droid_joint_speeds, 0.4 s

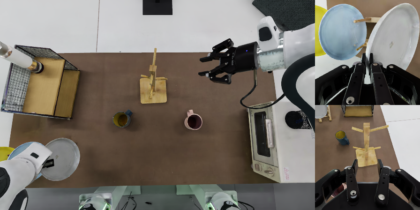R joints -18 22 31 -72 33 105 -76, 684 -155 397, 11 70 -71, 99 -14 1, 47. L joints -15 -37 9 -142 29 97 -20, 336 492 247, -8 41 -91, 15 -90 -42, 8. Camera 479 12 882, 15 -1 -99, -2 -100 1

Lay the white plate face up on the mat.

[0.00, 0.00, 0.00, 0.00, 0.00, 0.00, 0.00, 0.45, -0.07, 0.02, -0.02, 0.00, -0.32, 0.08, -0.13, 1.00]
